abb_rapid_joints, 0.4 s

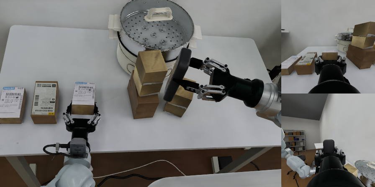R joints -41 17 -11 128 65 6 -21, 373 -7 437, 35 94 1, 94 -35 0, 62. L joints 71 -47 10 -101 -34 -14 -34, 486 218 94, 97 -7 -23, -7 -100 1, 70. Camera 8 202 915, 52 -19 -83, -11 -98 16
T_ROB_R: MoveAbsJ [-40.8,16.8,-11.1,128.4,65.4,6.2,-21.4], vmax, fine, tool0;
T_ROB_R: g_MoveTo 61.9;
T_ROB_L: MoveAbsJ [71.0,-47.2,10.2,-101.3,-34.1,-14.2,-34.4], vmax, fine, tool0;
T_ROB_L: g_MoveTo 69.5;

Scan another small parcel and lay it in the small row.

T_ROB_R: g_MoveTo 21.7;
T_ROB_L: MoveAbsJ [67.5,-50.8,10.5,-94.2,-35.4,-14.2,-34.4], vmax, fine, tool0;
T_ROB_L: g_MoveTo 82.9;
